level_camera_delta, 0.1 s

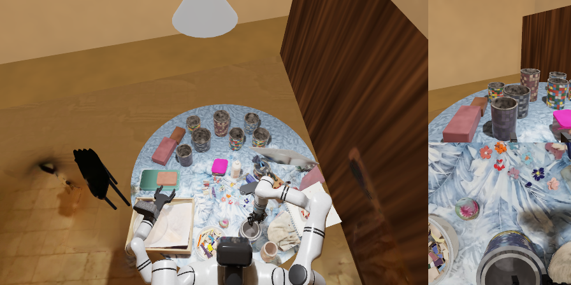R 187 1257 374, -2 99 -15, 94 7 34, 35. L -257 1197 525, 29 28 92, 95 -1 -30, 62. Camera 1432, -1 83 56, 100 1 0

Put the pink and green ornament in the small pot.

R473496503503508499527
